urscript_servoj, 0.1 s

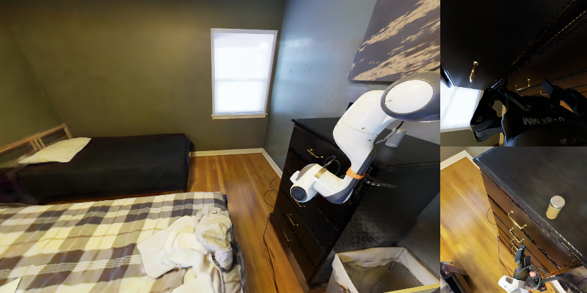R joints 6 36 7 -129 -111 111 48, 567 -71 -248, 56 -76 -33, -53 -2 -85, 88. Camera -54 572 333, 88 -10 -46, -11 -99 0
servoj([0.1020, 0.6315, 0.1202, -2.2592, -1.9357, 1.9357, 0.8440])
rq_move(1)

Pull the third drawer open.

servoj([0.1205, 0.7604, 0.1454, -2.1538, -1.9045, 1.9221, 0.9483])
